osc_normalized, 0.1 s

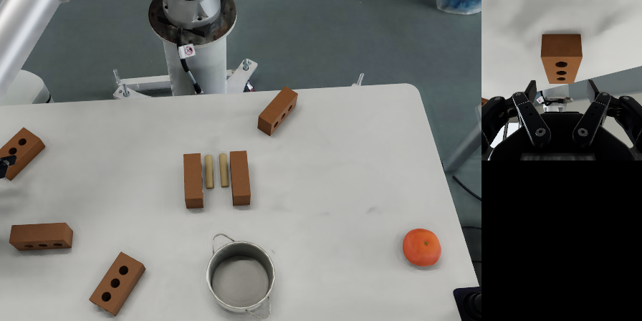R 581 -157 67, -69 13 -71, -19 -98 1, 75. Camera 842 485 973, -43 -17 -88, -40 92 2

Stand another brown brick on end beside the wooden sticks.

[0.001, 0.003, -0.029, 0.000, 0.000, 0.000, -0.69]
